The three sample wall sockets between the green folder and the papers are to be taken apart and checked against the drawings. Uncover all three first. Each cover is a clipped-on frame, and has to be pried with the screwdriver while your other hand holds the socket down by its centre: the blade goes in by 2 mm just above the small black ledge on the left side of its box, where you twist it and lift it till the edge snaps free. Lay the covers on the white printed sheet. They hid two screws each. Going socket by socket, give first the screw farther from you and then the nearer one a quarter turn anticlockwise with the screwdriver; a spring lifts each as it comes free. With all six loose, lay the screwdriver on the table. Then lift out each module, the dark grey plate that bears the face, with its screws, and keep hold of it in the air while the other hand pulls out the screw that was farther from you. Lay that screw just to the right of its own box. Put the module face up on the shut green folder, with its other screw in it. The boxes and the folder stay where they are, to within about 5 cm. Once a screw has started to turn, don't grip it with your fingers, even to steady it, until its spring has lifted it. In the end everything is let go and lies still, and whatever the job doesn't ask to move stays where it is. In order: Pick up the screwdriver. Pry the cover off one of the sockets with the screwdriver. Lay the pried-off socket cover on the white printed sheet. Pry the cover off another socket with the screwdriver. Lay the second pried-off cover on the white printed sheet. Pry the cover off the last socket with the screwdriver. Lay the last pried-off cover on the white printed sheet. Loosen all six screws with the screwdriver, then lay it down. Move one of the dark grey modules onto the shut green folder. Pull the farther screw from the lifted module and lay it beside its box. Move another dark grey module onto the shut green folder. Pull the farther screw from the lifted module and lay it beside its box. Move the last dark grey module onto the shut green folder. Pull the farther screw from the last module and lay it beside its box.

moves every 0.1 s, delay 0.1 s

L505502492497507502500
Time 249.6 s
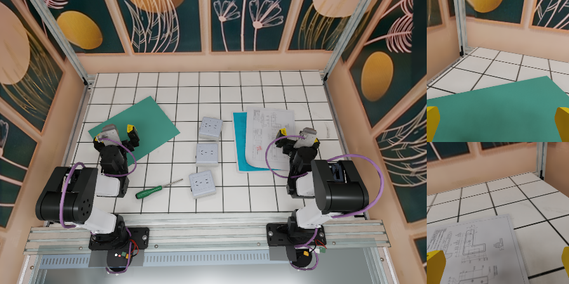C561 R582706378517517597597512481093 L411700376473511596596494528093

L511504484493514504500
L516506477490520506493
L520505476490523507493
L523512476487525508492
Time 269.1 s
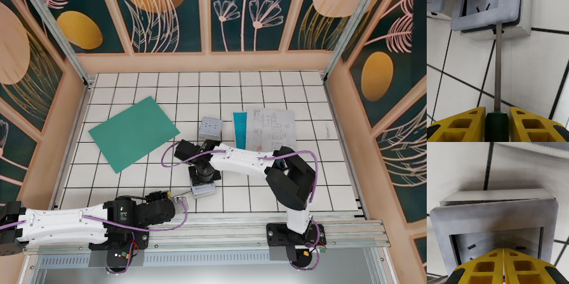C561 R493720332491600504597508522000 L464715315532576556527550418018

R503528498498499497500 L502495504502498497490
R503528498498499497500 L500499502
R503528498498499497500 L498502500
R503528498498499497500 L498503499
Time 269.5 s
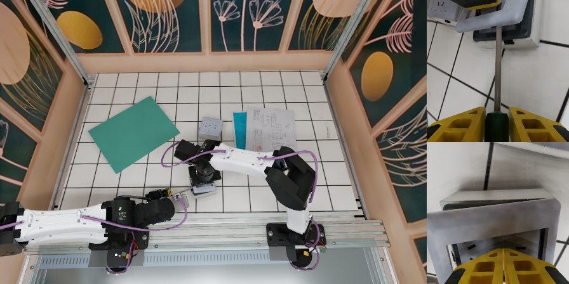C561 R493720332491600504597508522000 L465712316534573559531551419018

R504528498498499497500 L497504499
R503528498498499497500 L497504499
R503528498498499497500 L498503499
R504528498498499497500 L498503499
R503528498498499497500 L498503499
R503528498498499497500 L498503499
R504528498498499497500 L498503499
R503528498498499497500 L498503499
R503528498498499497500 L498503499
R503528498498499497500 L498502499
R504528498498499497500 L498502498
R504528498498499497500 L498503498
R503528498498499497500 L498503498
R504528498498499497500 L499502498
R503528498498499497500 L499502499
R503528498498499497500 L499502499
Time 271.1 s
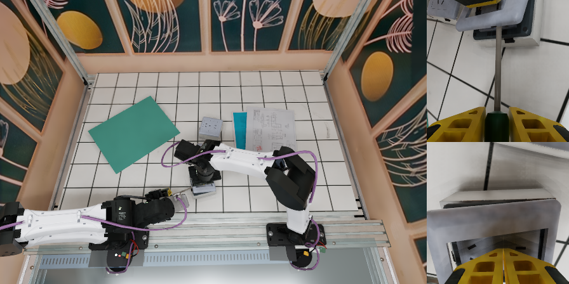C561 R493720332491600504597508522000 L465713316533574559531551419018

R504528498498499497500
R503528498498499497500
R504528498498499497500
R504528498498499497500 L496505499498500499490
R504528498498499497500 L492508499497500498490
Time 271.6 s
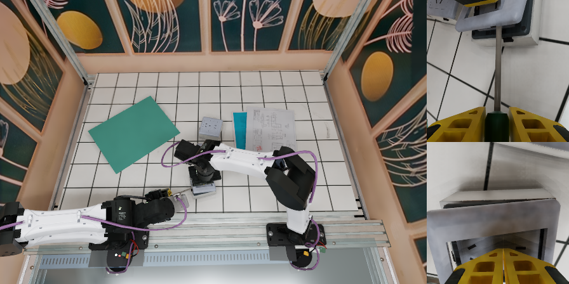C561 R493720332491600504597508522000 L465713316533574558530550419018

R503521498499500498500 L486510500495501496490
R502514499 L482509502494501496490
R501507499500500499500 L479506507492502495490
R500500500500500500500 L479504511491504496490
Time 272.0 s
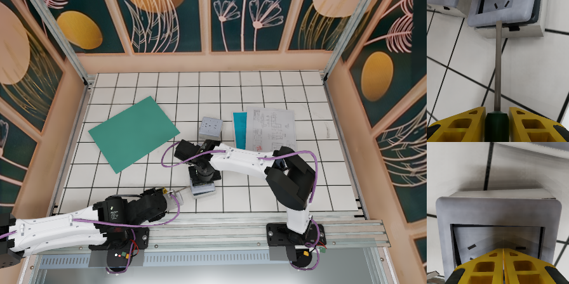C561 R493720332491600504597508522000 L460714318536574556535545418018

R499491500 L480503517491507496490
R499481501 L485502519491511496490
R499471501505500500500 L492499522491516495490
R500465501509500499500 L500493526493520493490
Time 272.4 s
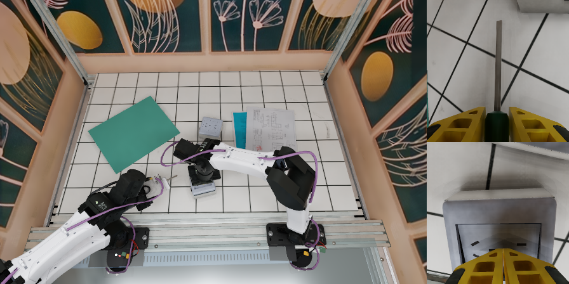C561 R491717332491599505597508522000 L447716327532580550544534417018

R504472500509500498500 L512485521499520491490
R504473500511501498540 L520478530505524490490
R503474501513502499540 L522476537507526490490
R502475502513502499528 L517476542507522491490
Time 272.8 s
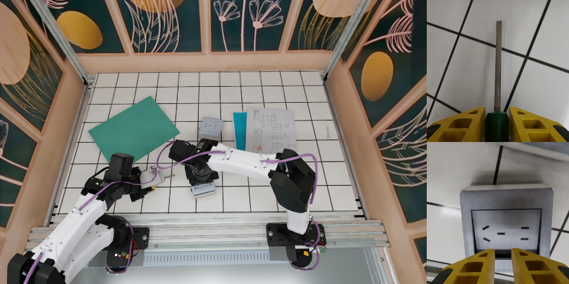C561 R491713330494599510597504524026 L446717332540584537534524409018

R502484505512502500540 L517480546508523492490
R503492510512502501540 L519481545509525492490
R503496511510502501526 L517481540509522493490
R502500510508502502515 L517483538509521493490
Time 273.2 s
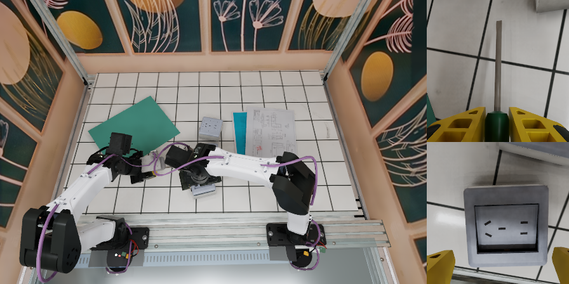C561 R491712330497598517597499524080 L448715344548583527518520404018

R501503509507501503512 L516486532508520494490
R501505509506501503506 L515488530506518494490
R500504509505501503500 L513491524504515495490
R499501509505501503500 L514495513502511495490
